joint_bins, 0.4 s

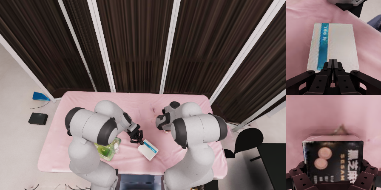R joints 14 8 -6 -155 3 162 -57, 401 -204 39, -1 0 -100, 29 -96 0, 72. L joints -19 8 -2 -154 -61 125 114, 242 8 66, -45 -59 -67, -79 61 0, 1. Camera -131 -12 1232, 57 2 -82, 5 -100 1

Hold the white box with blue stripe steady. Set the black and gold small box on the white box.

127 119 128 127 124 121 131 97 128 129 128 128 128 128 128 0
